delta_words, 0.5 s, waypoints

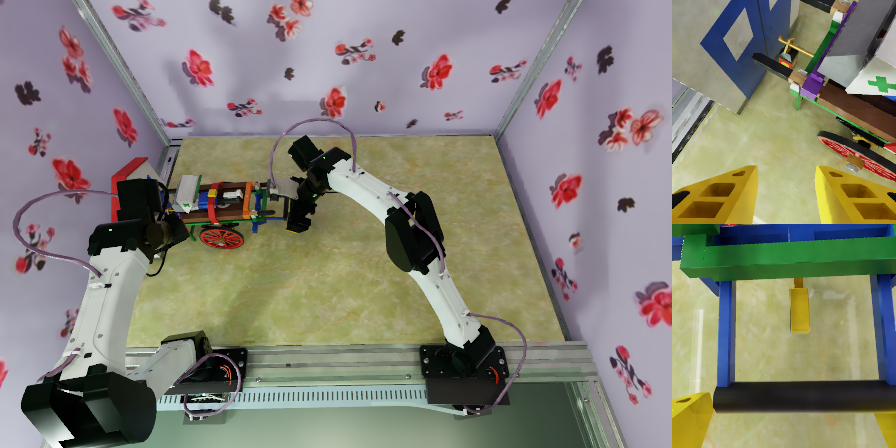R -125 762 485, -55 84 -4, -2 3 100, 93. L -388 659 362, -30 82 49, 85 -1 53, 33. Camera 847, 0 86 50, 100 0 0

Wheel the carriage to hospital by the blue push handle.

R right 51 up 34 away 5 tipaway 1 tipleft 2 open 1 L open 1
